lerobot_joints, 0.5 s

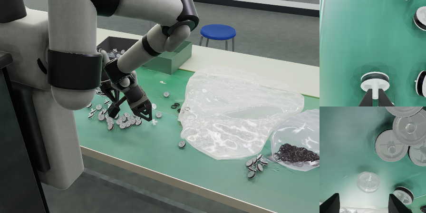R joints -71 19 -109 -100 -23 50 -58, 373 -90 49, 25 -34 -90, 75 66 -4, 39. L joints -52 33 -71 -77 23 29 -53, 433 77 30, -17 -40 -90, -96 -12 24, 4. Camera -441 -506 692, 76 34 -55, 41 -91 0
{"right_j1.pos": -71.4, "right_j2.pos": 18.9, "right_j3.pos": -109.4, "right_j4.pos": -99.8, "right_j5.pos": -23.0, "right_j6.pos": 50.1, "right_j7.pos": -57.6, "right_grip.pos": 43, "left_j1.pos": -51.6, "left_j2.pos": 32.6, "left_j3.pos": -71.4, "left_j4.pos": -77.2, "left_j5.pos": 22.5, "left_j6.pos": 29.0, "left_j7.pos": -52.9, "left_grip.pos": 5}

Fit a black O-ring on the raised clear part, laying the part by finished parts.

{"right_j1.pos": -70.6, "right_j2.pos": 18.7, "right_j3.pos": -109.7, "right_j4.pos": -98.5, "right_j5.pos": -23.7, "right_j6.pos": 50.3, "right_j7.pos": -57.2, "right_grip.pos": 43, "left_j1.pos": -51.9, "left_j2.pos": 32.0, "left_j3.pos": -71.5, "left_j4.pos": -76.8, "left_j5.pos": 22.1, "left_j6.pos": 30.0, "left_j7.pos": -53.0, "left_grip.pos": 0}
